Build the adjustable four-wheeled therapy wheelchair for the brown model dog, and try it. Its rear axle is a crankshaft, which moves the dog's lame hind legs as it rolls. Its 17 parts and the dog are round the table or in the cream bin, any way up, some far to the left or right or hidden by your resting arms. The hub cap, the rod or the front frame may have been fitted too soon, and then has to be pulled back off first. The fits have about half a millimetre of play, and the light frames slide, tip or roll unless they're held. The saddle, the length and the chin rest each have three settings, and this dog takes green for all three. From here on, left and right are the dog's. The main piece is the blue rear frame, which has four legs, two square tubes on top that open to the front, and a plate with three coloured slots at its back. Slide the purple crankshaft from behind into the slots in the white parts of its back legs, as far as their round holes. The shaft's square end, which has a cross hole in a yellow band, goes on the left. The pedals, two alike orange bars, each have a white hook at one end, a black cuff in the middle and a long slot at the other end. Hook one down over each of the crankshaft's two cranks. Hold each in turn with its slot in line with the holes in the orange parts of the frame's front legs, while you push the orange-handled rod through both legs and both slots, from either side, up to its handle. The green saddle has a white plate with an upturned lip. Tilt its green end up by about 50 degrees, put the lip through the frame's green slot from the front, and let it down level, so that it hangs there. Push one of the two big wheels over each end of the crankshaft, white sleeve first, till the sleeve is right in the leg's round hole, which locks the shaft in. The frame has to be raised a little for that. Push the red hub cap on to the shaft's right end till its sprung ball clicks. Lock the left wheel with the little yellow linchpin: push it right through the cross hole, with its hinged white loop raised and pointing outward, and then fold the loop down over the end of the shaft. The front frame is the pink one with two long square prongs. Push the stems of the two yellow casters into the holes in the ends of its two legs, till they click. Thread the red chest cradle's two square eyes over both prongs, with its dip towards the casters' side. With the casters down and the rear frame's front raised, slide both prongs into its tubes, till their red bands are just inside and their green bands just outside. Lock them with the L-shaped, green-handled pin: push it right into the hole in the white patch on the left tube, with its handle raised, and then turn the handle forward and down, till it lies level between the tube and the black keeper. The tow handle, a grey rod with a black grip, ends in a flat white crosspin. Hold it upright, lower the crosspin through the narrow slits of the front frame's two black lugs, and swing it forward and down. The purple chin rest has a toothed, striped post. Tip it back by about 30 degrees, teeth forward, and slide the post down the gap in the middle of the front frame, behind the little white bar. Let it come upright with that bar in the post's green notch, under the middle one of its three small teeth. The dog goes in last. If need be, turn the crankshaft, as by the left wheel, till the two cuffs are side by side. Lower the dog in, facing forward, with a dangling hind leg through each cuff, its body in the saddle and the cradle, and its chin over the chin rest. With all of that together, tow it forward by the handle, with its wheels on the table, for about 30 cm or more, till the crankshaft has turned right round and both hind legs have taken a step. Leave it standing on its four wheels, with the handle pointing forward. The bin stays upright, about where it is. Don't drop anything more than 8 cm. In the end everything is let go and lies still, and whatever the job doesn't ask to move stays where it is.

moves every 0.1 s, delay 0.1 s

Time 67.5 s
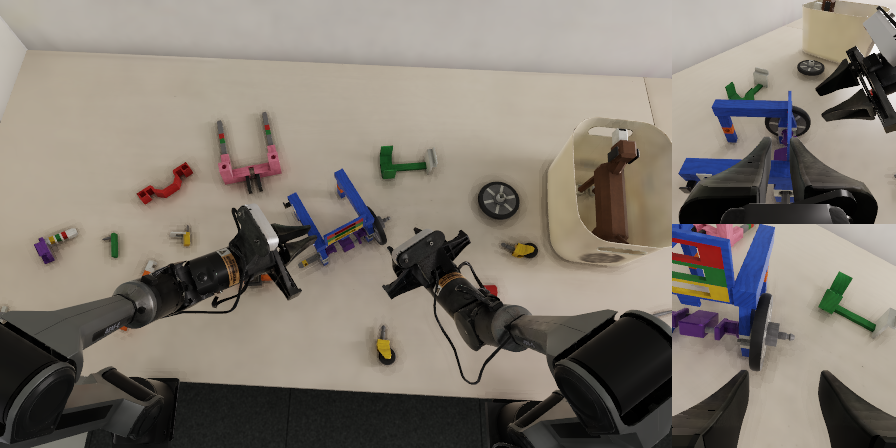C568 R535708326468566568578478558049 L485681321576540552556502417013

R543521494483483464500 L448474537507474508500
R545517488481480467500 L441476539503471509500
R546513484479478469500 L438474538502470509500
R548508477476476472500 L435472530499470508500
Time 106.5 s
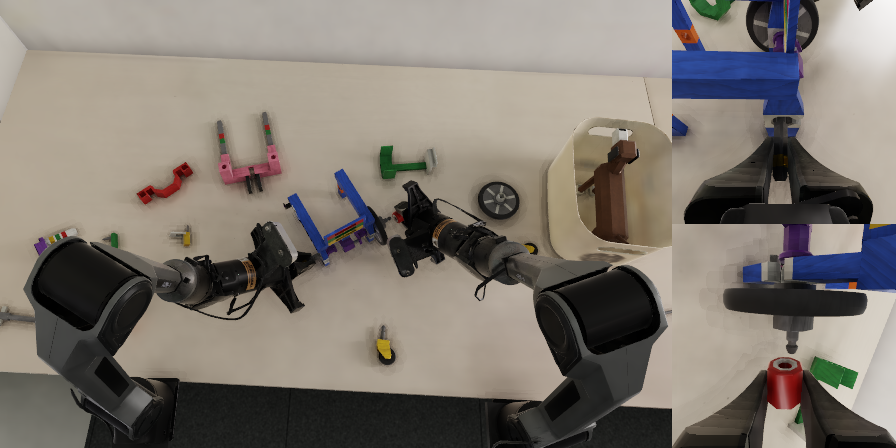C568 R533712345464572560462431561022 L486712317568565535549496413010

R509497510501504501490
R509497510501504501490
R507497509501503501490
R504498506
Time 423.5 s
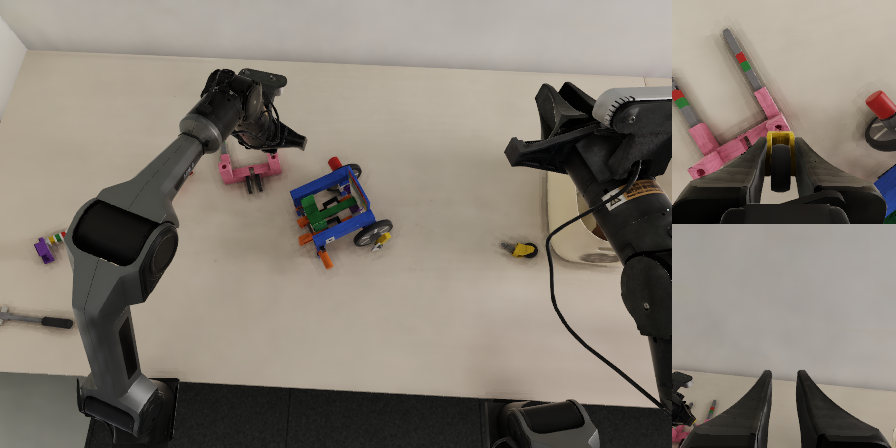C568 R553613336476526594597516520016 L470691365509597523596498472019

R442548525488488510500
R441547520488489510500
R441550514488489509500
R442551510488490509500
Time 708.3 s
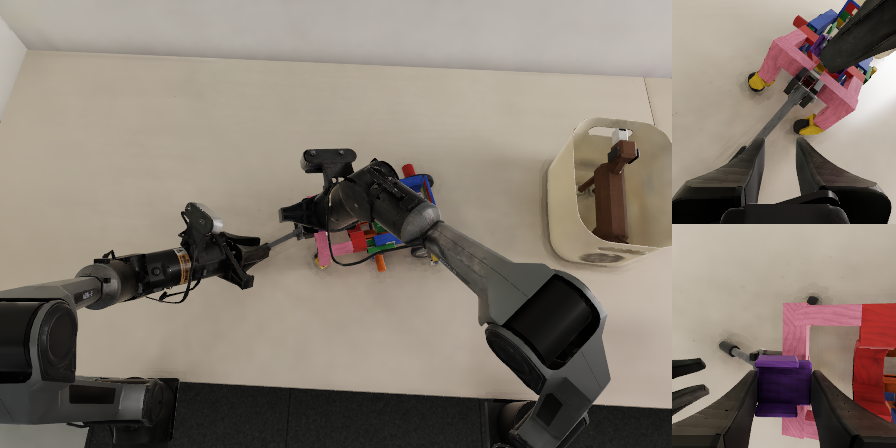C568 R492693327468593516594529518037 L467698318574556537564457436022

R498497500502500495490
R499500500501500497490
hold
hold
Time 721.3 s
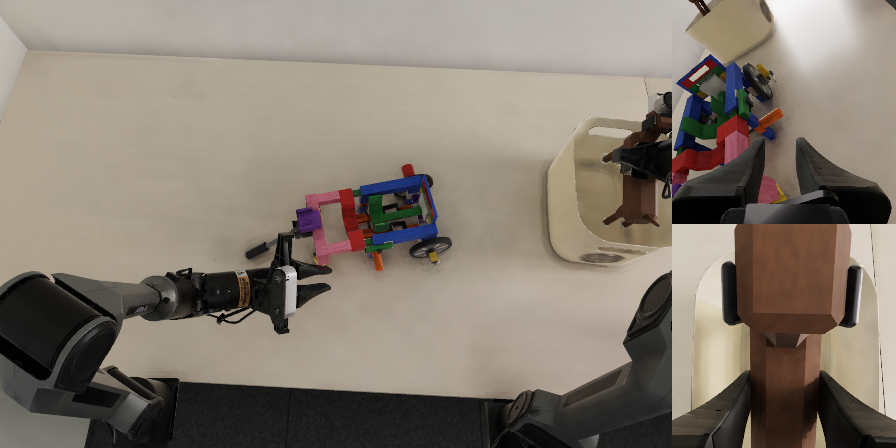C568 R624676343502593536599503486044 L496698304585548521488557418022

R486459502508495498490 L511514492514510506500
R478462504507492497490 L508506497508506503500
R471465505506490497490 L505502500504503501500
R456468507505484496490 L504499502
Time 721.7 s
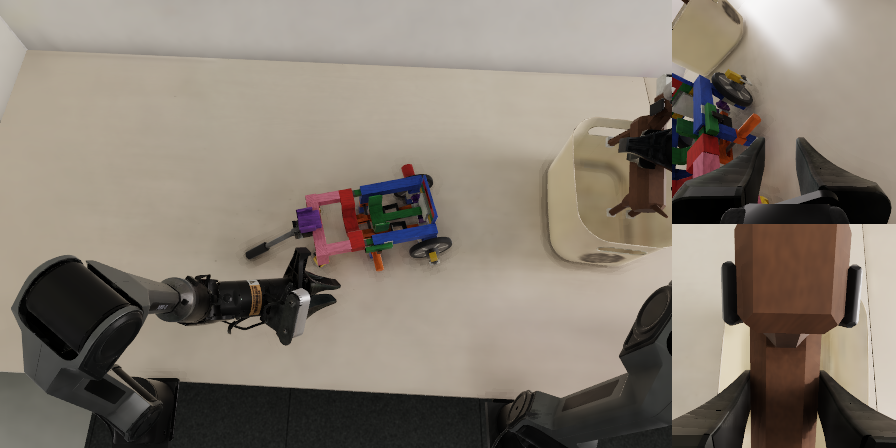C568 R620667345502591542600502493044 L498701302584550518478564426022

R446471508505480495490 L503499502
R435475506504475494490 L503498502
R429480503503473493490 L503498502
R426487497502471493490 L503499502
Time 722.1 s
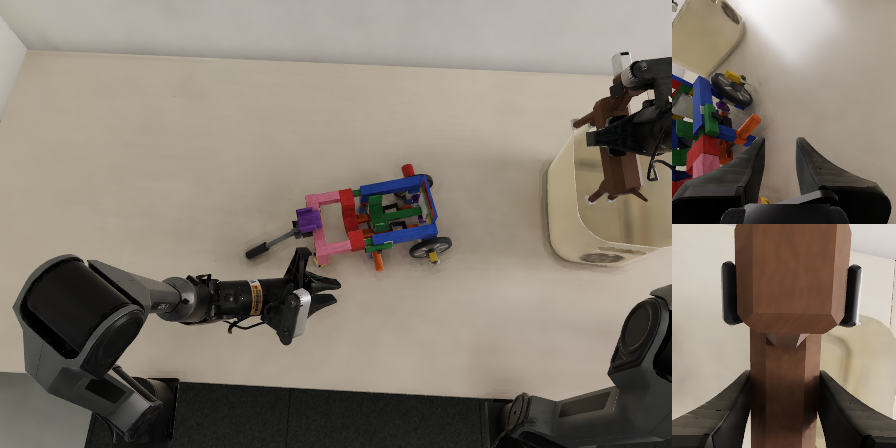C568 R601660349496589546598496518044 L498701302585550519478564427022

R426491493501470492490 L502499501
R428494488501469492490
R429495485502469491490
R430497480502468491490
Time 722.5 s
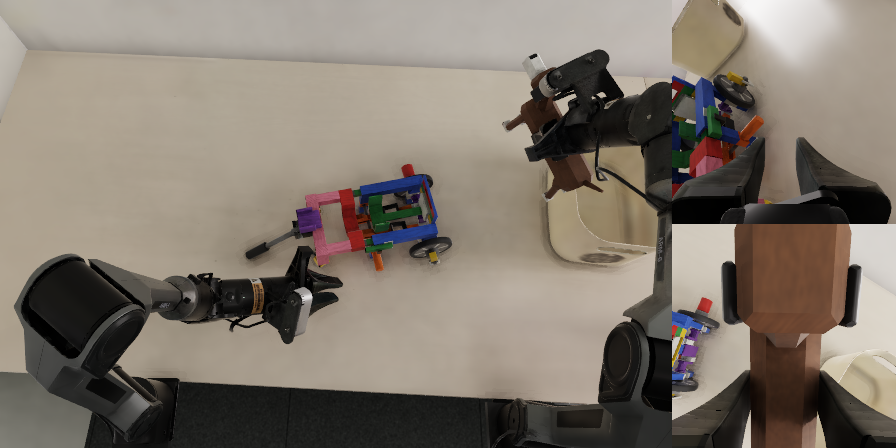C568 R576659347486589543585489551044 L499701303585550519478565427022

R432499477502468491490
R434501473502468491490
R436503470503468491490
R439505466503467492490
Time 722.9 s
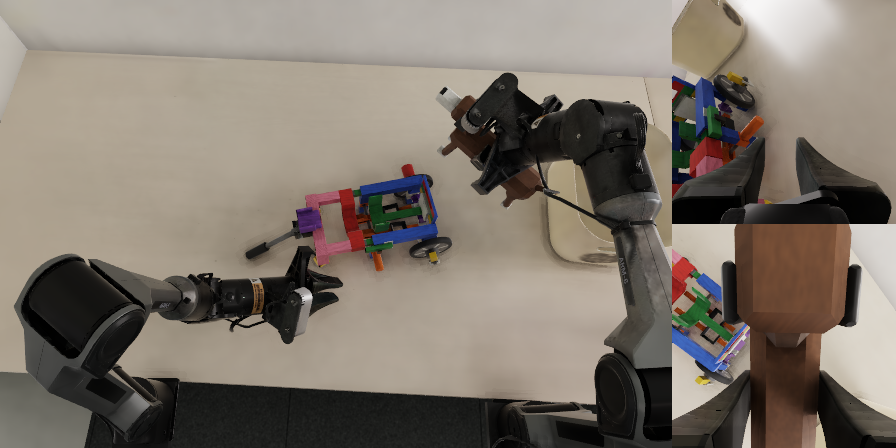C568 R553661340479591536559483579044 L499701303585550519478565427022

R442507464504467492490
R445509461504466492490
R447510459505466492490
R453511459505467493490
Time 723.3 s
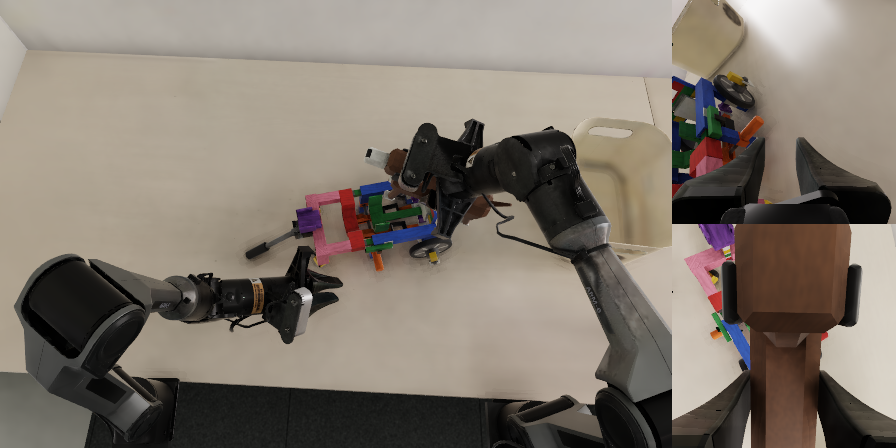C568 R533666327474593527523479595044 L499701303585550518478565427022

R457511460505468494490
R465510470504473495490
R471509480503477496490
R480508501501485497490
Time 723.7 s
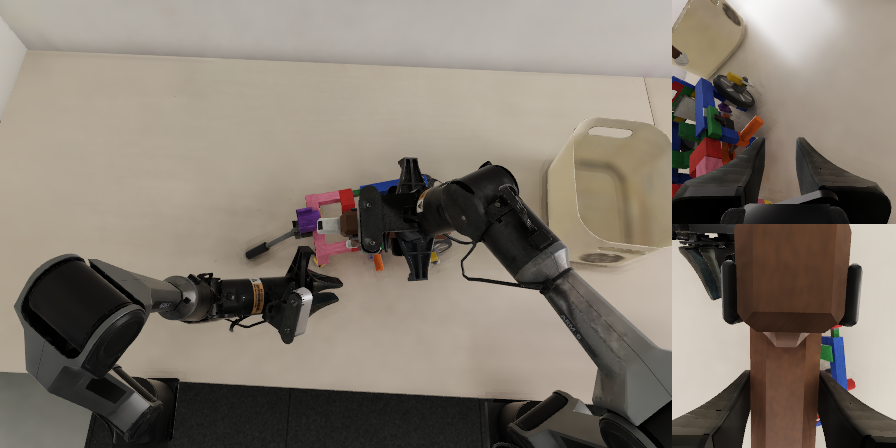C568 R519670316472594519489477597044 L499701303585550518478565427022

R488509518499492498490
R491506529
R493502532
R495500528499500501490
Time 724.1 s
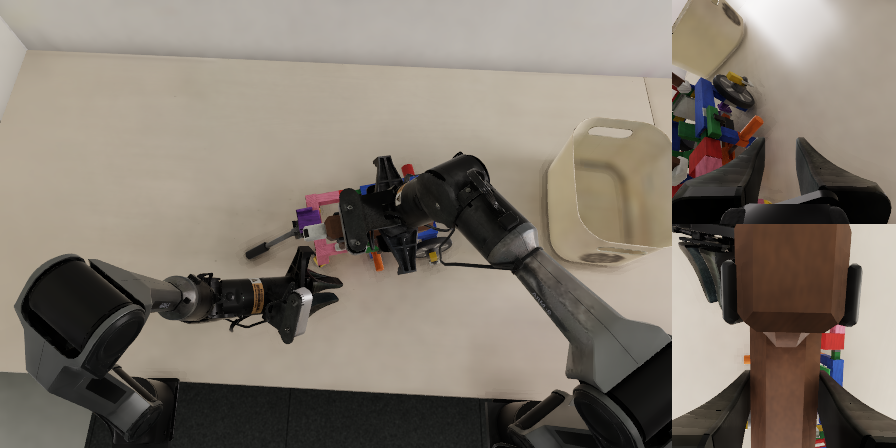C568 R516675323473595516481479596044 L499701303585550518478565427022

R496500525
R497500517498501500490
R499500512
R500498506
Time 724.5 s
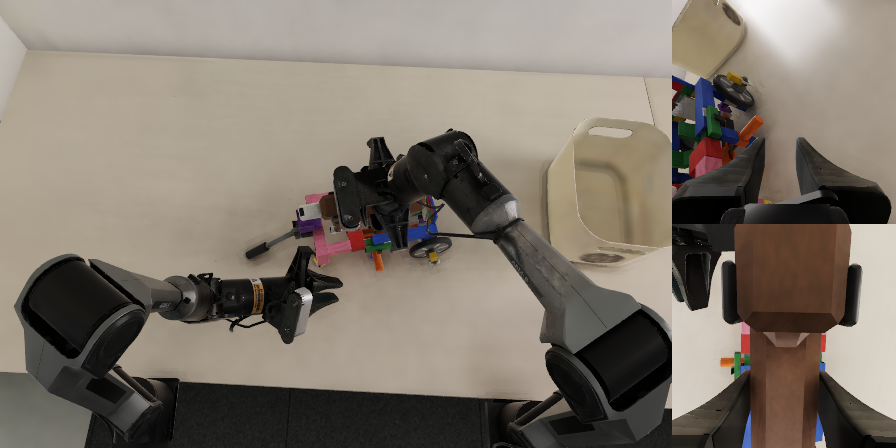C568 R514677329473595515482480596044 L499701303585550518478565427022

R501497503
R501495501
R501495501
R501495501
R501495501
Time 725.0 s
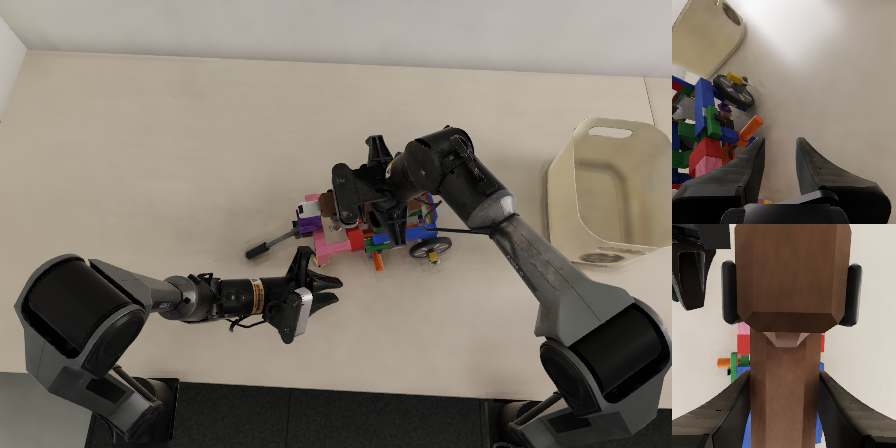C568 R514677330473595514482480596044 L499701303585550518478565427022

R501496501
R501497500
hold
hold
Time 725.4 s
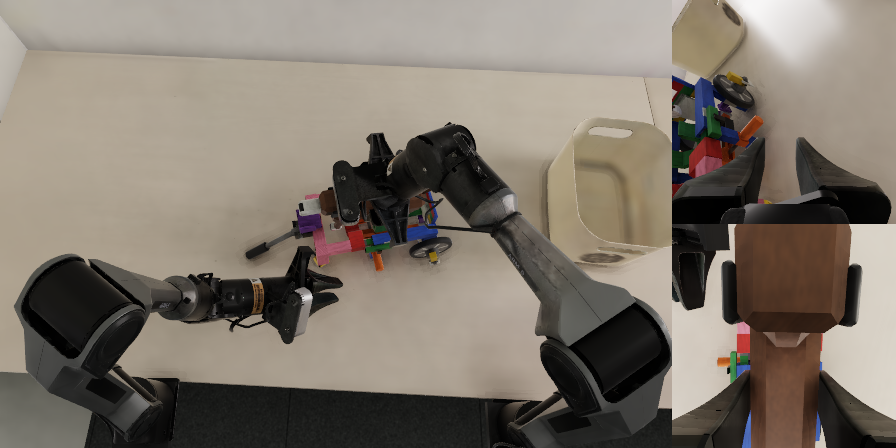C568 R514676330473595514482480596044 L499701303585550518478565427022

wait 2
R499502501499499500490
R499505501498499499490
R499506501
R499508501498500499490
R498509501497500499490
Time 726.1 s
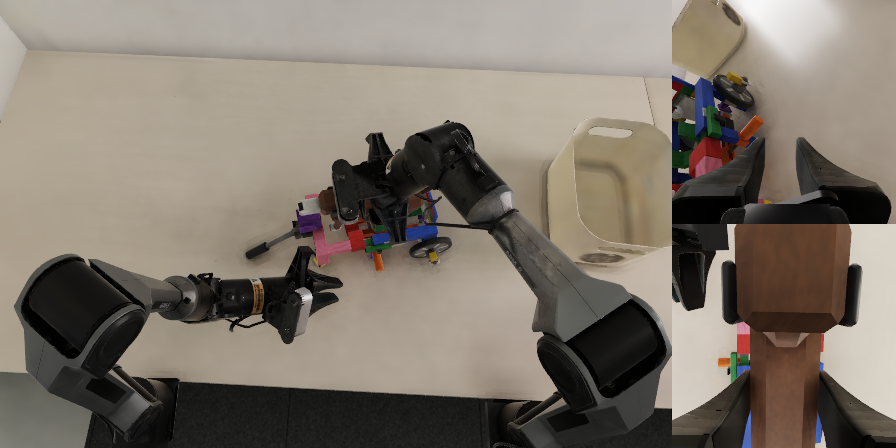C568 R514677330473596513482482597044 L499701303585550518478565427022

R498507501
R498507501
R499508501498499499490
R499507501
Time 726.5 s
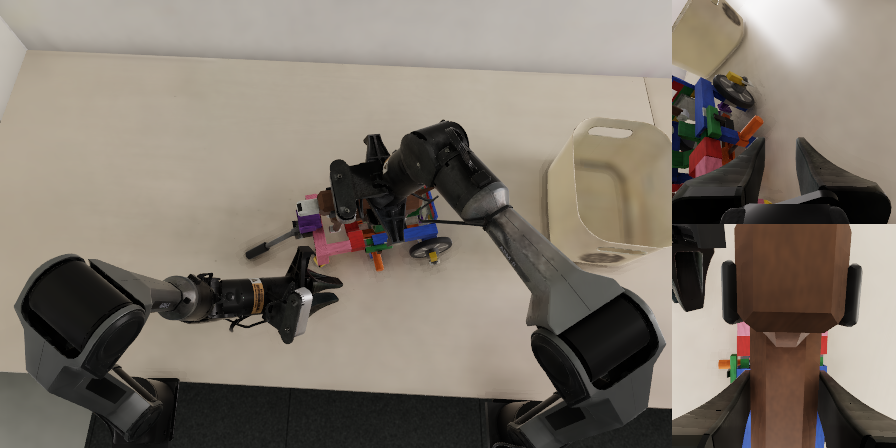C568 R514679331474596511482484597044 L499701303585550518478565427022

R499508502498499500490
R499509502498500500490
R499507501
R499507501498500499490
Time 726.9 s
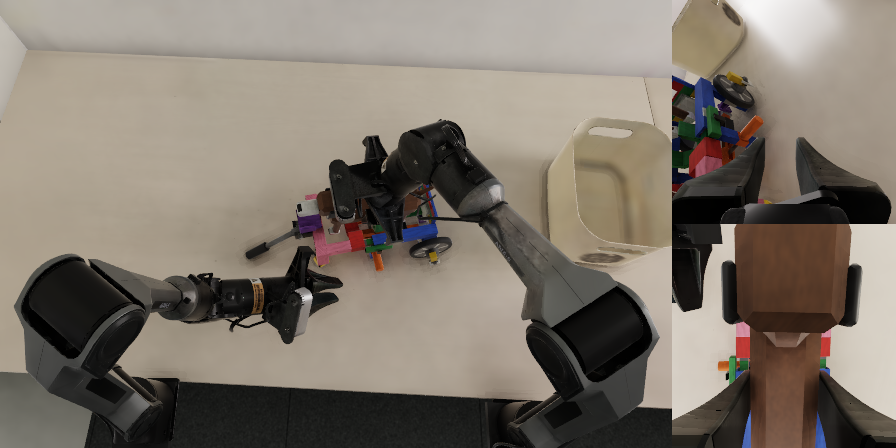C568 R513681331474596508482487597044 L499701303585550518478565427022

R499508502
R499507502
R499508501498500500490
R499508502497500500490
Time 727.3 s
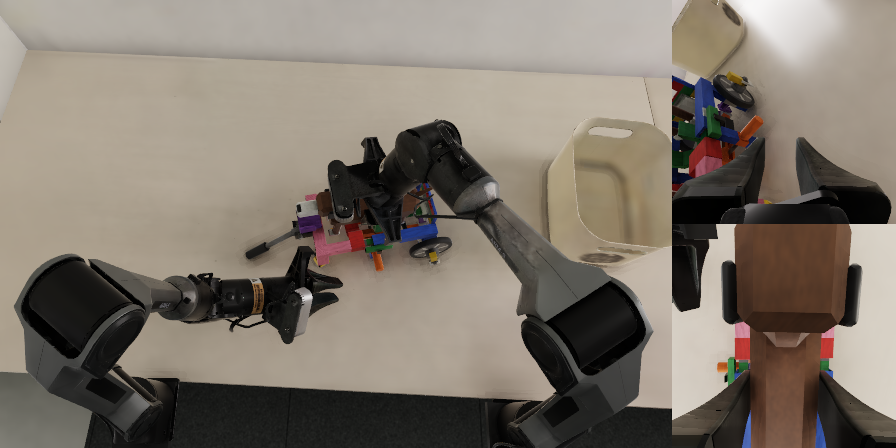C568 R513683331475596507482488598044 L499701303585550518478565427022

R499507502
R499507501
R499507501498499499490
R498508501
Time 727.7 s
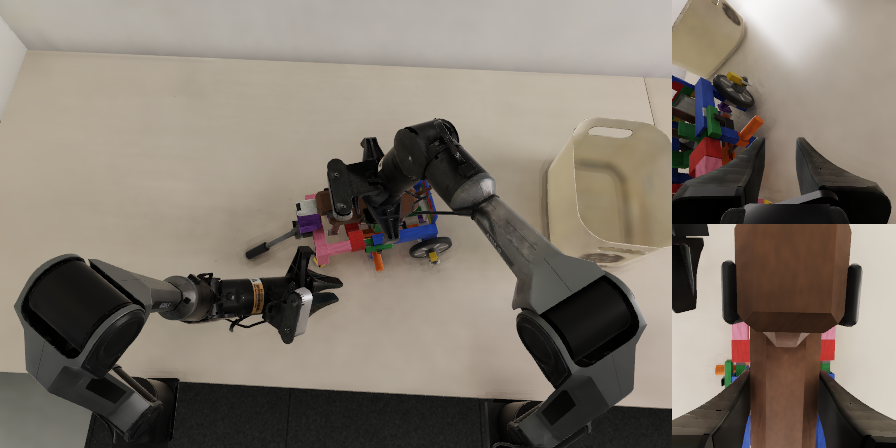C568 R513685332474596505482490598044 L499701303585550518478565427022

R498510500497499499490
R499507500
R499504499
R500502499
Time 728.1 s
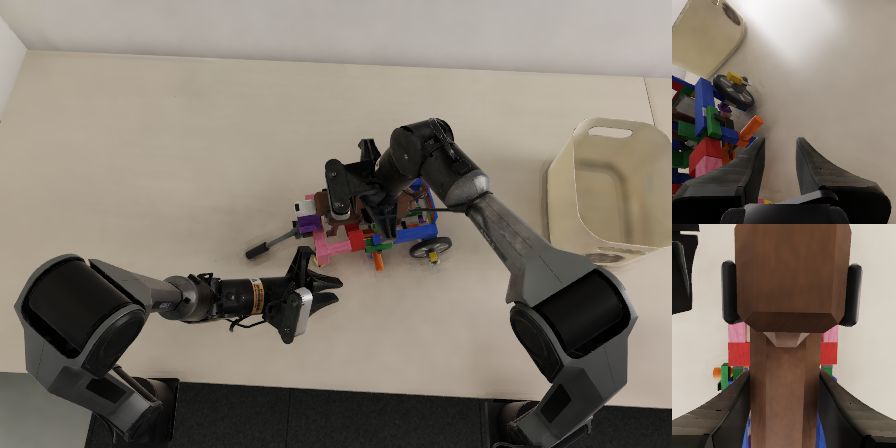C568 R512687333475597503482492598044 L499701303585550518478565427022

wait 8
R500502500
R500504500
R500506500
R501507500499500499490
R501509499
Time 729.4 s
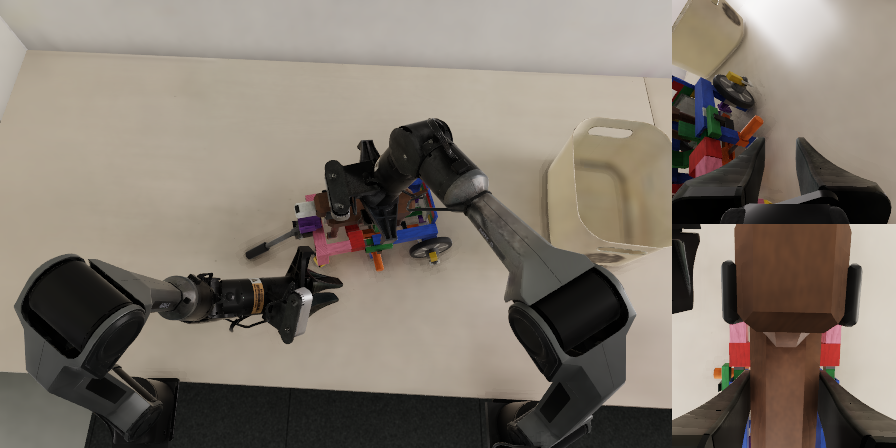C568 R512688332475597502481493598044 L499701303585550518478565427022

R501509500
R500509500498500499490
R500508501
R500508502
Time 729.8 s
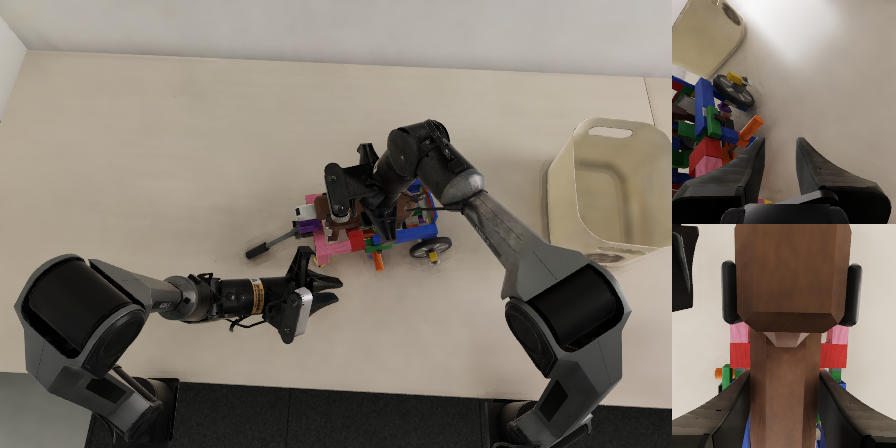C568 R513690332476597500481495598044 L499701303585550518478565427022

R500507502499501500490
R499506502
R499507502499501500490
R499508503498501500490
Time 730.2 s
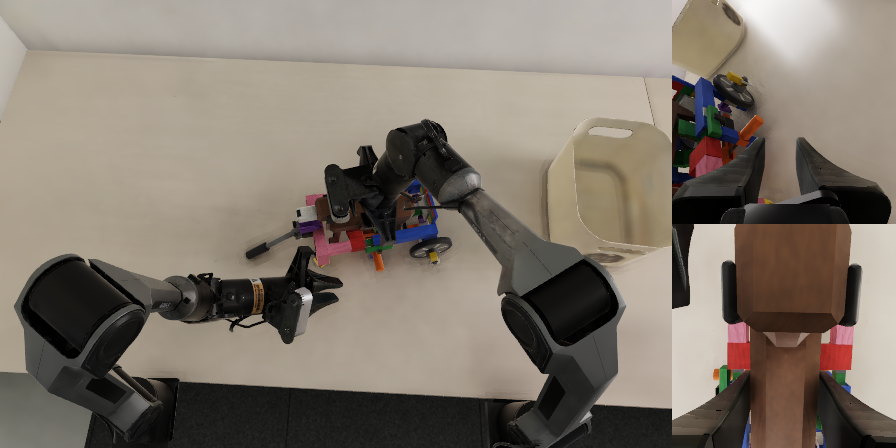C568 R513692332477597499480497598044 L499701303585550518478565427022

R499508504
R499509504497501500490
R500509504497500500490
R500508503
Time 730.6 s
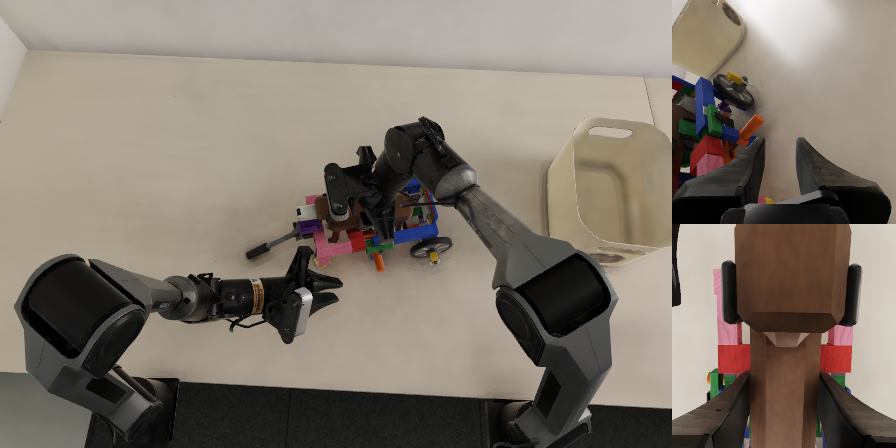C568 R513695333477597496481499598044 L499701303585550518478565427022

R500506502498500500490
R500505502
R500505502498500500490
R501504502
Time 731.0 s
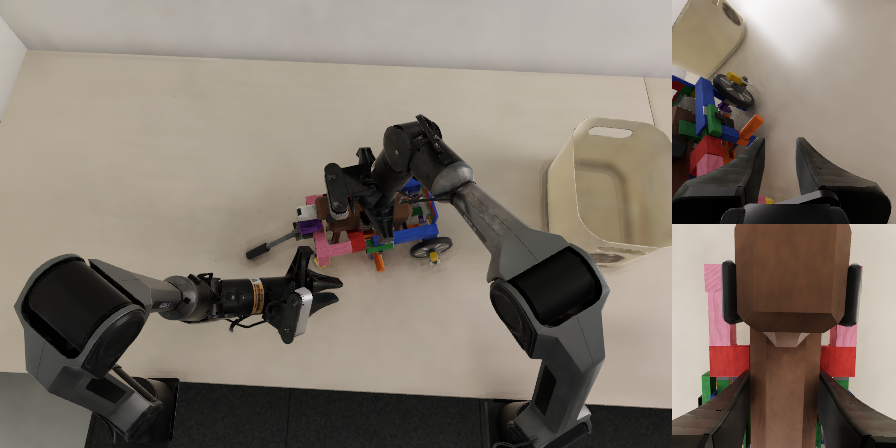C568 R513698334477597494481501598044 L499701303585550518478565427022

R501503502
R501502501
R500502501
hold
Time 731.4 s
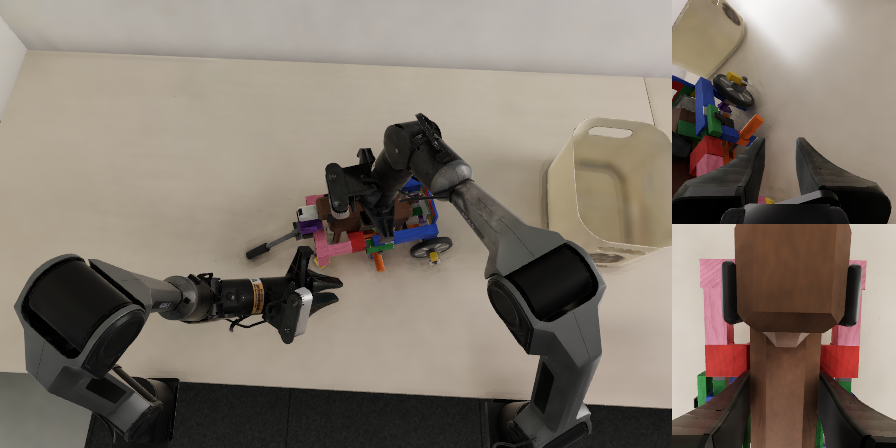C568 R513699334477597493481502598044 L499701303585550518478565427022

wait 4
R500502500
R500503500
R500503499
R500504499
R500505499
R500506499
R500506499
R501507498
R500500500
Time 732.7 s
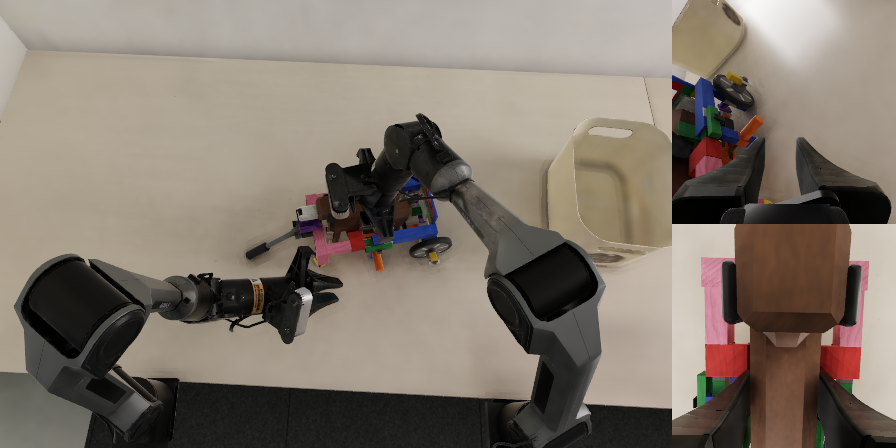C568 R513699334476597493481502598044 L499701303585550518478565427022

hold
hold
hold
hold
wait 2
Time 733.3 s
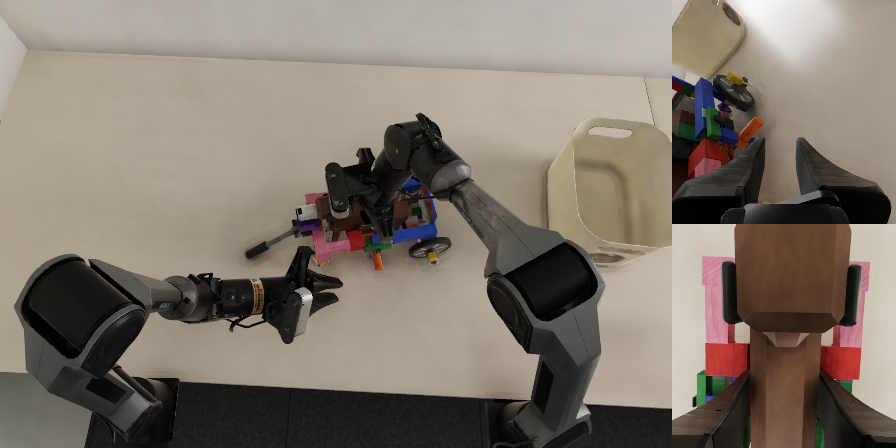C568 R513699334476597494481502598044 L499701303585550518478565427022

hold
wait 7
R500500500500500500514
R500500499500500501508
R500500500500500500506
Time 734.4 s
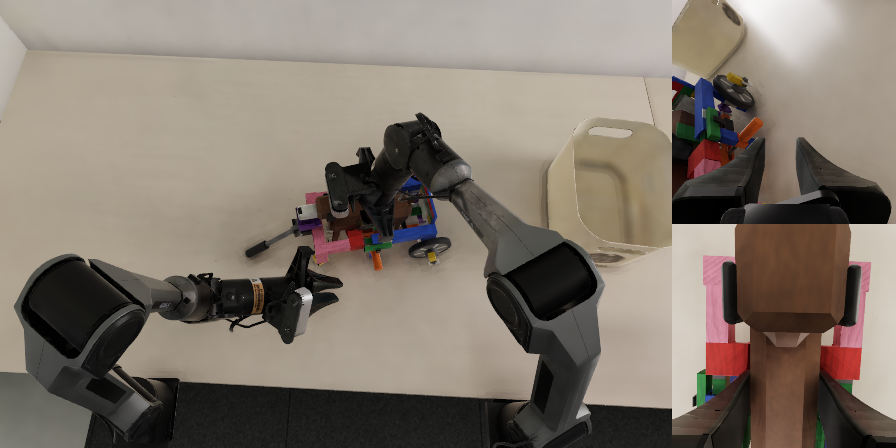C568 R513699334476597494481502598053 L499701303585550518478565427022

R500501500
hold
hold
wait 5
R501498499 L499492505500496499517
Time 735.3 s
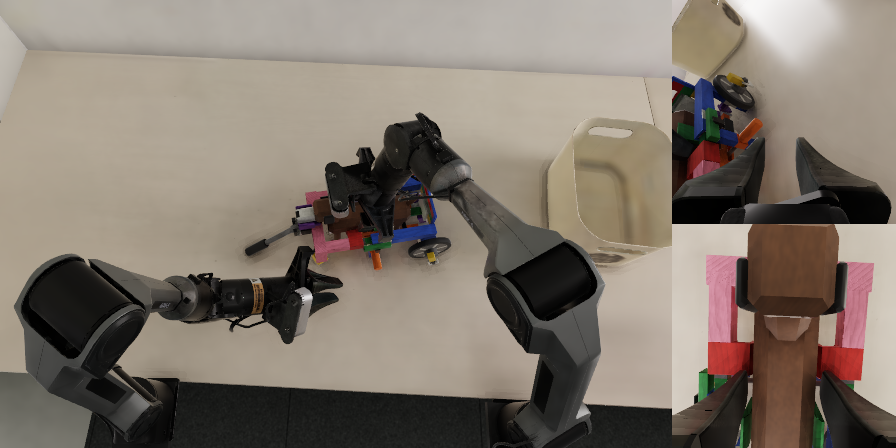C568 R513699334476597494481502598051 L499701303585550518478565427022

R502496500 L498484511500493498517
R503490501501500501500 L493466520499486494509
R504484502502501501500 L489453527499481492500
R507475508504505503500 L482443532496475489500
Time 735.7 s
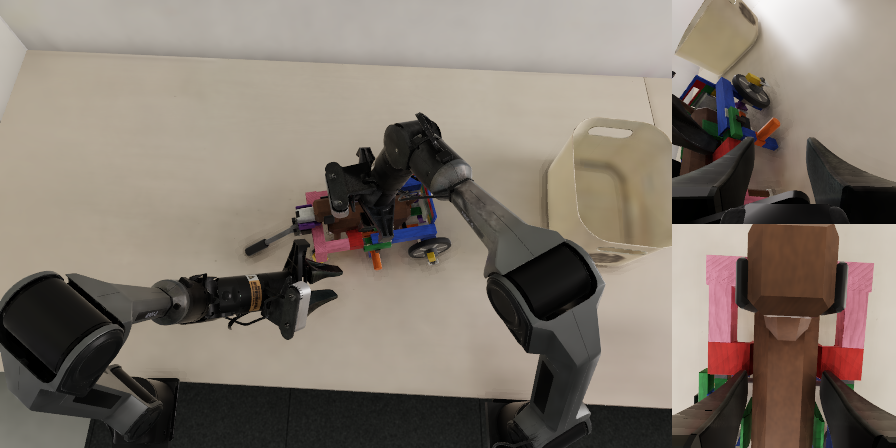C568 R513698335476597494481502598051 L498692306585545527488566426038

R509468514505508504500 L476441535494471487500
R519460523505519507500 L469453540487467486500
R527455528503528510500 L464466544482464486500
R536451529501536513500 L461482545477463486500
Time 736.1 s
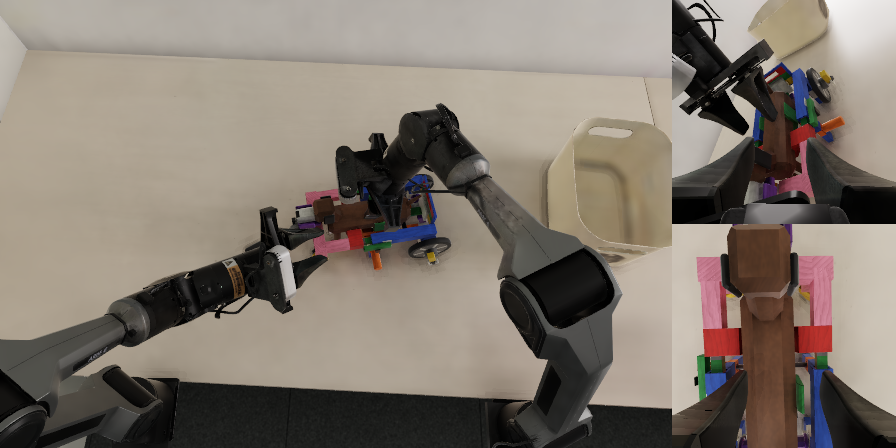C568 R518689340471596502497497600051 L490675317578538551523558422038

R540450529500539515500 L460490543475463486500
R543460524496540515500 L459497538474463486500
R544471520494540515500 L459499534474464485500
R546483515491540515500 L459502529475464484500
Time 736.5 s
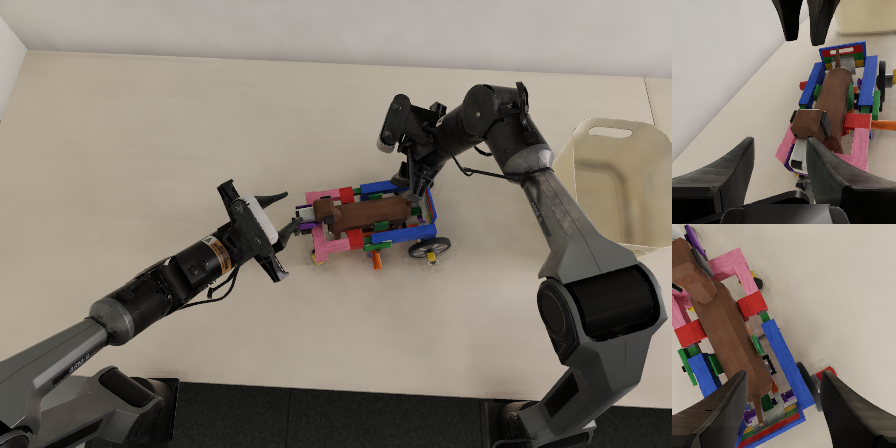C568 R532678348462591515541502591051 L478673329559545567561531427038

R547491511489540516500 L460505525475465483500
R545512505484538514500 L462506519475465481500
R543529501481536513500 L463507515475465480500
R540544495478534512500 L465507511476466480500
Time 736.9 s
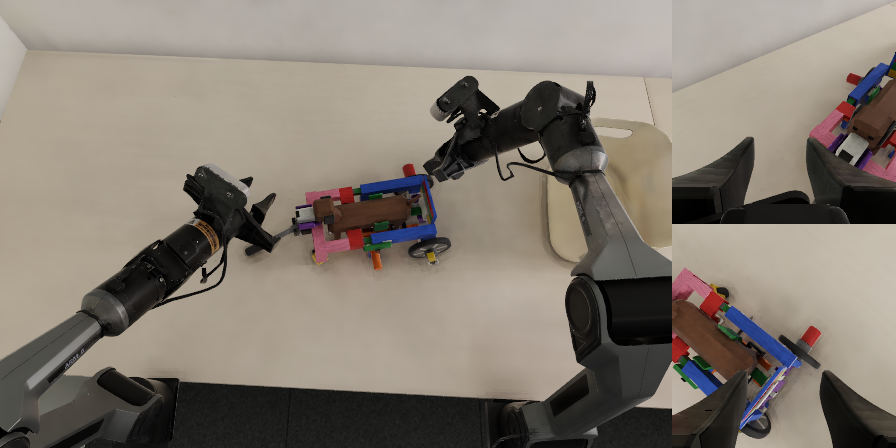C568 R547681348456588517573524563051 L467674335540555573588500452038

R537553491476533512500 L467507507476467479500
R532550488478529511500 L470508503476467478500
R527544487480526510500 L473508499476468478500
R520530490486520507500 L477507495476469478500
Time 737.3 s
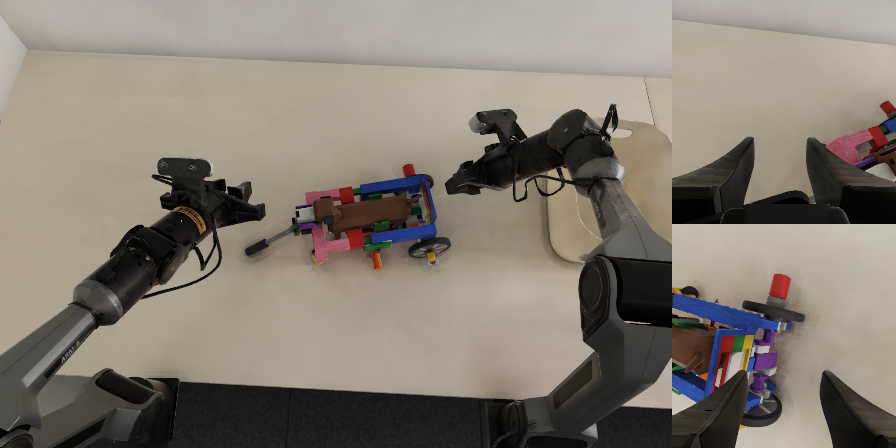C568 R557697341451586508585546527051 L458676336527567569595471491038

R514521493490516505500 L480507493476469478500
R508510498495509503500 L484506490476468477500
R504504501498505502500 L488505488476468477500
R502501503500503501500 L492505486476468477500
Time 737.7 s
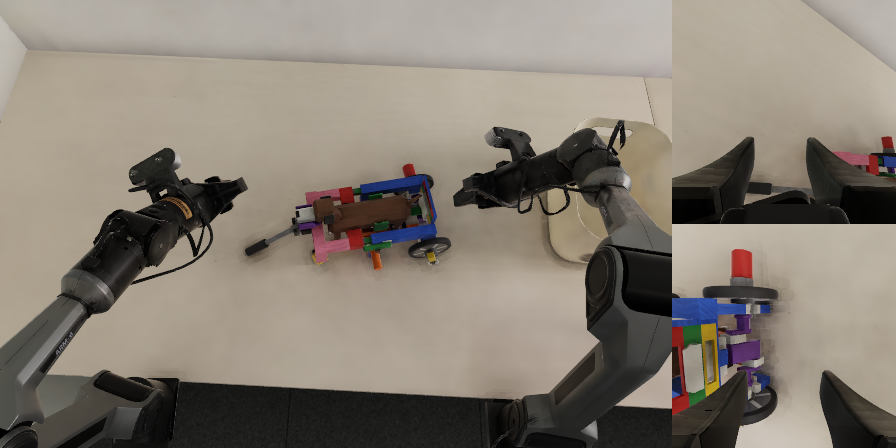C568 R559702339448585507585551512051 L454676333522578559581452533038

R502500503 L495505485476469476500
R502500503 L499506484475470476500
R501500502 L502507483474471476500
R501500502 L507507483473471477500
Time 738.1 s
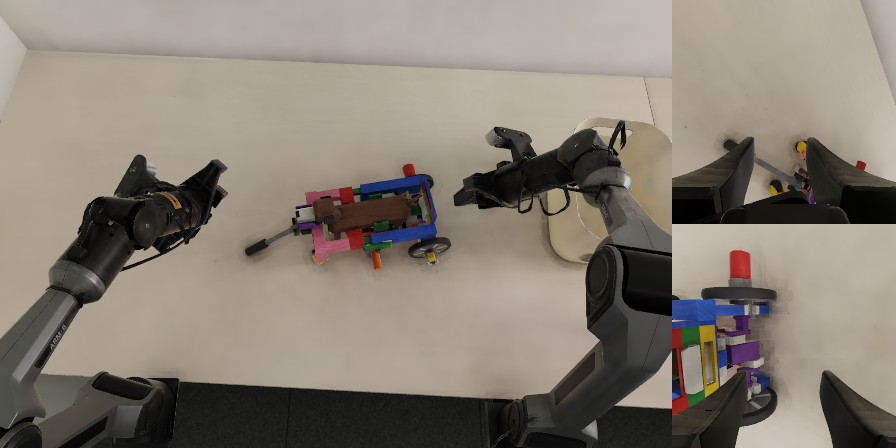C568 R559702339448585507585551512051 L453676329525585545550448569038

L510508483472471477500
L513519487470471478500
L516530491469472479500
L516549494469473483500
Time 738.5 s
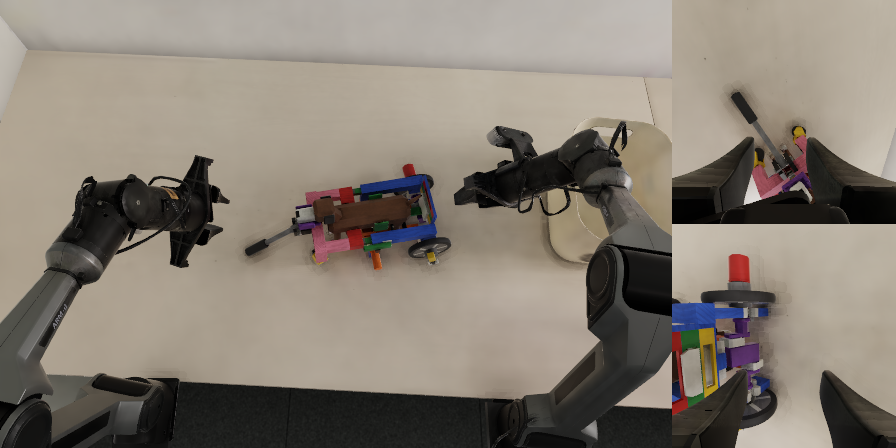C568 R559702339448585508585551511051 L457679326534590527513467594038

L515561496470475487500
L511561495475478492500
L508556493479481495500
L506541495487488497500
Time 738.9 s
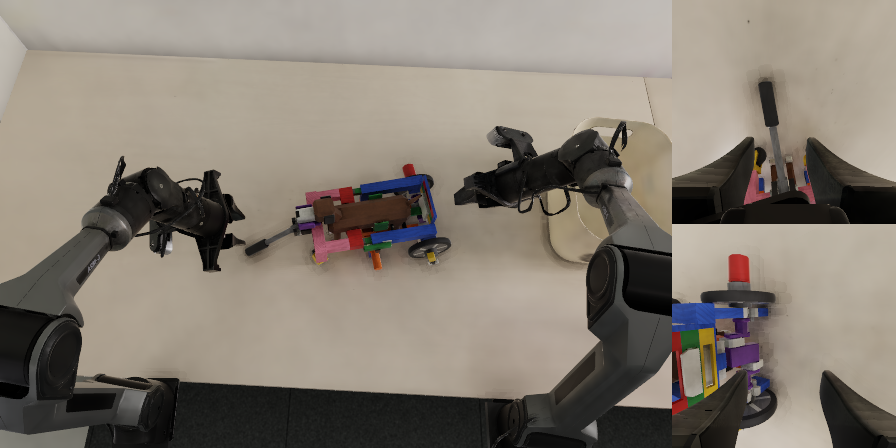C568 R559702339448585508585551511051 L461696326539592510486495599038

L506530496493493498500
L505518496497497499500
L503512496
L501508495
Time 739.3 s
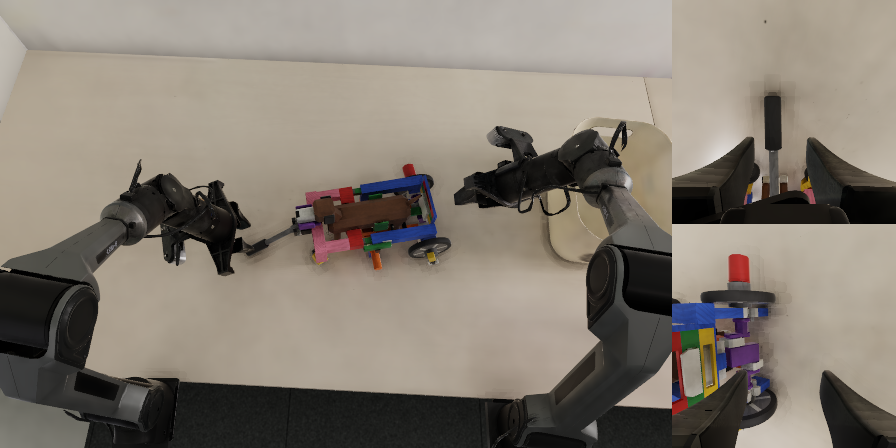C568 R559702339448585508585551511051 L462702327539591510479499598038

L500507495
L500507494
L500507494497501500500
L500506495
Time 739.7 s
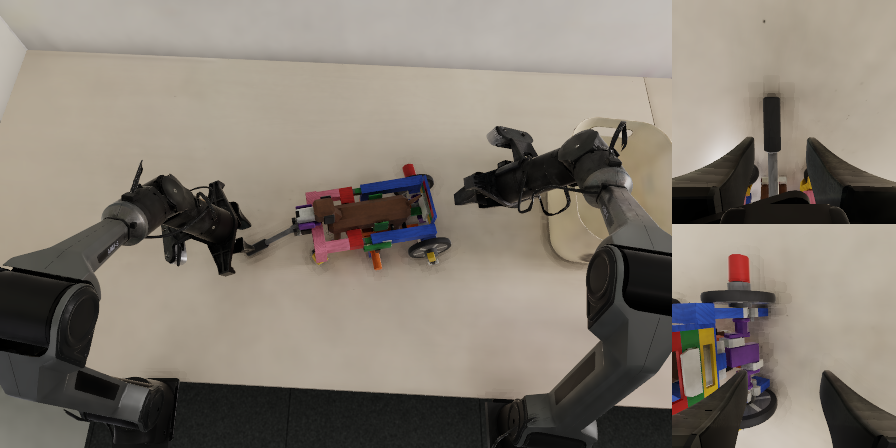C568 R559702339448585508585551511051 L462703326539592509479500598038

L500503497
L500501498
hold
hold
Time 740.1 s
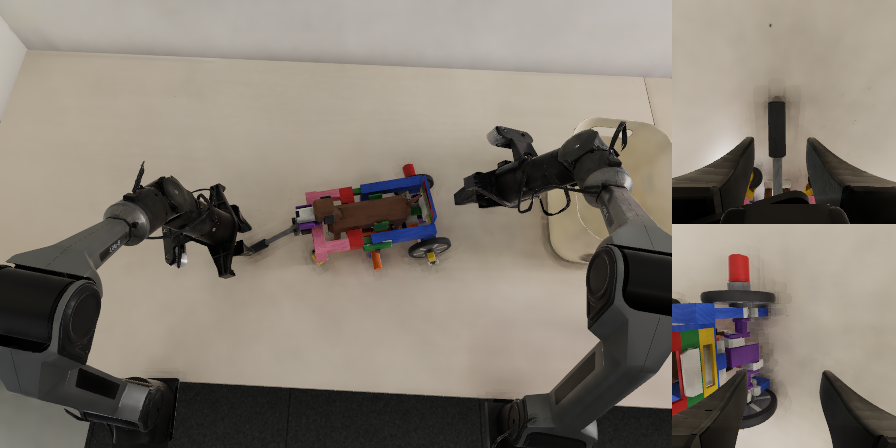C568 R559702339448585508585551511051 L462704326539592508480501598038

hold
L502505500
L504510499499499498500
L506515499
L507517500500498498500
L508517502
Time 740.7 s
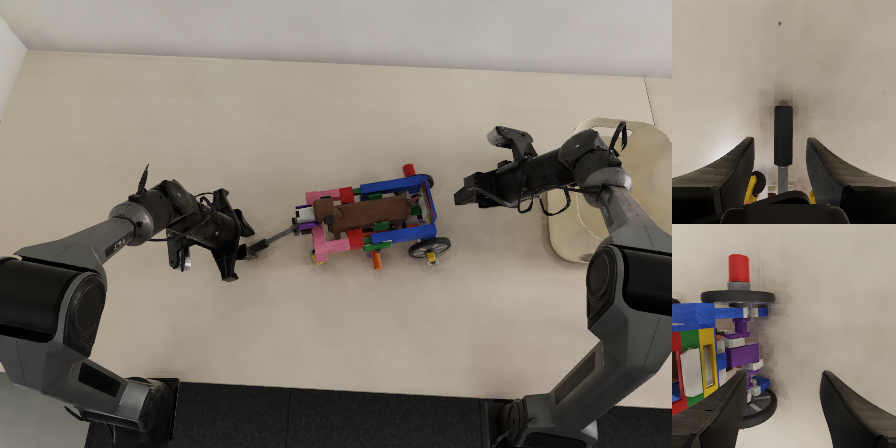C568 R559702339448585508585551511051 L464708325541591506479503598038

L508516503
L506513503
L505510502
L502505501
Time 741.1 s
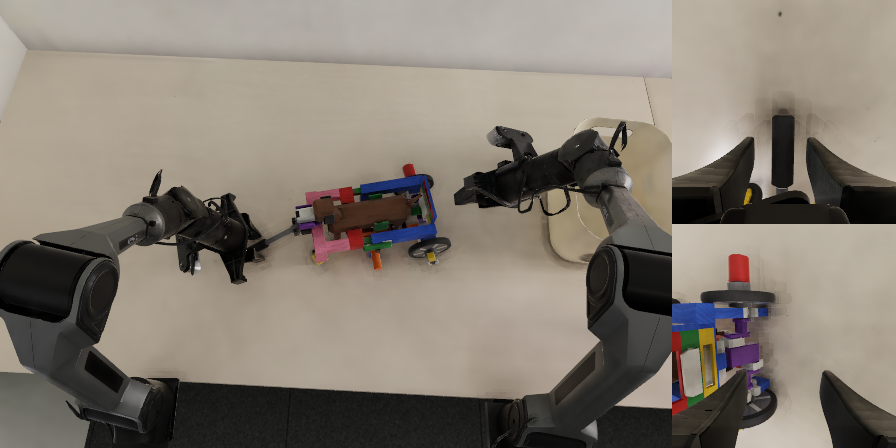C568 R559702339448585508585551511051 L466713325541591507478502598038

L501502501
hold
hold
L500501501500500500461
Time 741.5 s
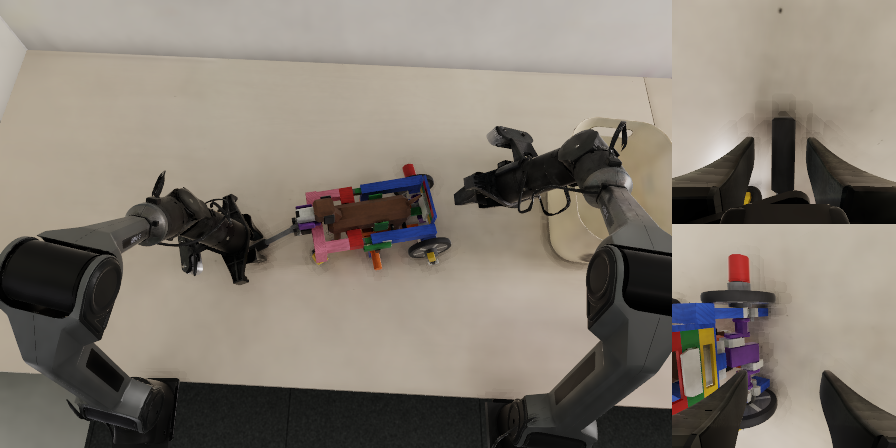C568 R559702339448585508585551511051 L466713325541591507478502598038

L500500501500500500461
L500500501500500500476
L500500501500500500485
L500500501500500500485
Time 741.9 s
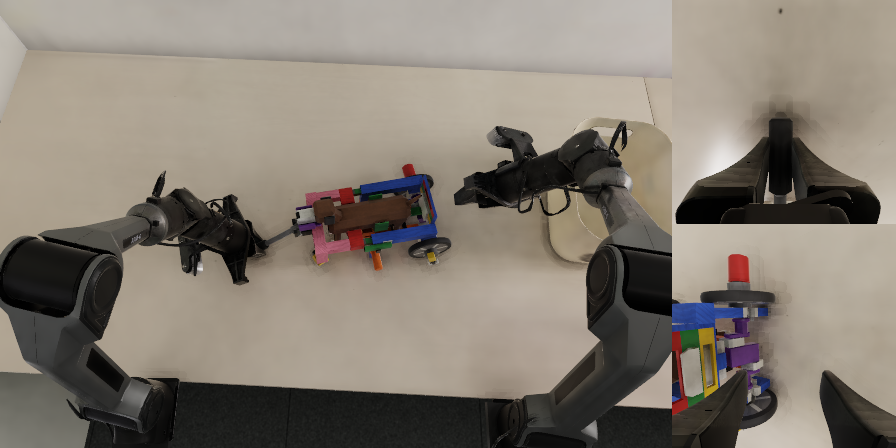C568 R559702339448585508585551511051 L466713325541591507478502598015

L500500501500500500485
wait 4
L500500501500500500508
hold
hold
hold
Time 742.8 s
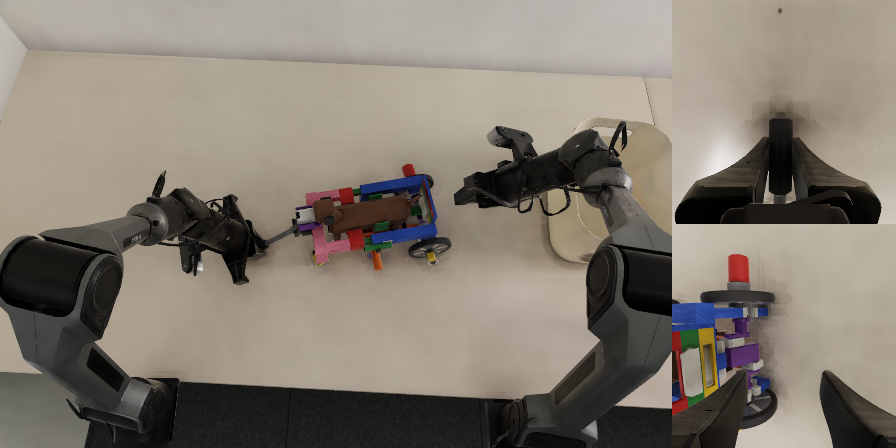C568 R559702339448585508585551511051 L466713325541591507478502598015

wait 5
L498498500
L497496499
L495492498
L492488497
L489484497
L489482497
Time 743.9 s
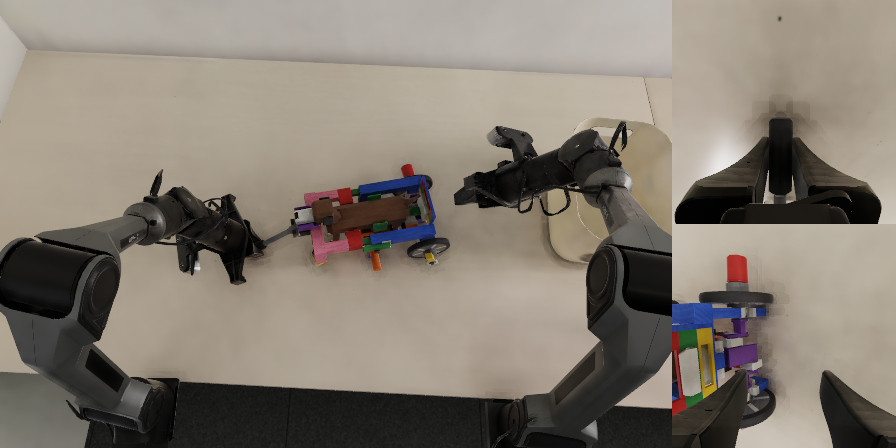C568 R559702339448585508585551511051 L464712325540591506480503598015

L488480496
L487480496
L486480496500499500500
L486480495
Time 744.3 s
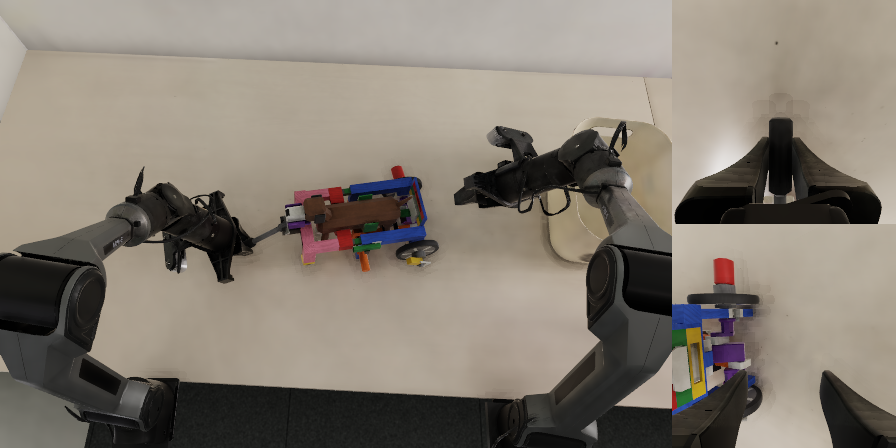C568 R559702339448585508585551511051 L460708324540591506480503598015

L482485494
L477488495500499501500
L473492494
L472495492500499501500
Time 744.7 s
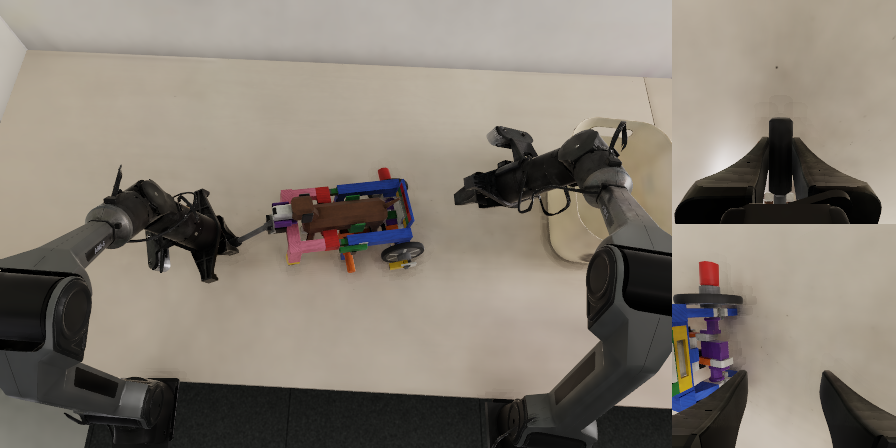C568 R559702339448585508585551511051 L453705324539592506479503598015

L471496492500499501500
L472496492500499501500
L472495492500499502500
L472496491
